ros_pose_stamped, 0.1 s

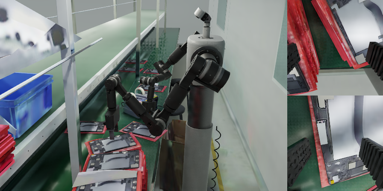R 370 -95 52, 11 26 -96, 38 88 28, 60. L 480 426 207, -3 -1 -100, -1 -100 1, 80. Camera 125 1767 930, 13 -93 -34, -99 -14 0
right_pose: {position: {x: 0.3697, y: -0.0950, z: 0.0517}, orientation: {x: 0.202, y: 0.969, z: 0.139, w: 0.027}}
right_gripper: {position: 0.0595}
left_pose: {position: {x: 0.4799, y: 0.4255, z: 0.2070}, orientation: {x: 1.000, y: -0.003, z: -0.015, w: 0.006}}
left_gripper: {position: 0.0800}

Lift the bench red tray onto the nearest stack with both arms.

right_pose: {position: {x: 0.3699, y: -0.0953, z: 0.0517}, orientation: {x: 0.203, y: 0.969, z: 0.139, w: 0.027}}
right_gripper: {position: 0.0603}
left_pose: {position: {x: 0.4801, y: 0.4255, z: 0.2071}, orientation: {x: 1.000, y: -0.003, z: -0.015, w: 0.006}}
left_gripper: {position: 0.0606}
